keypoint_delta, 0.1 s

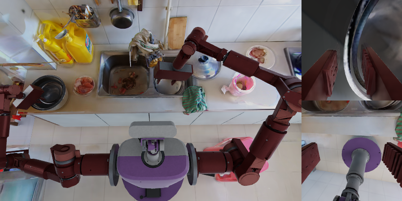R 68 850 387, -23 97 -1, 97 23 1, 70. L -751 1149 389, 14 98 15, 69 -21 70, 22. Camera 1221, -1 95 32, 100 1 0

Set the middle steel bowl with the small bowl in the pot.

R498501500504500499496498499 L500500500497501497503499503
